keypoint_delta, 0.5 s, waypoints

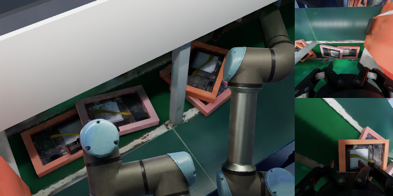R 339 1146 1125, -9 97 -22, -40 -24 -89, 87. L -164 836 429, -23 87 44, -87 1 -49, 88. Camera 1275, 0 83 56, 100 0 0

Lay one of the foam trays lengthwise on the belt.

R482519516496500497503496495
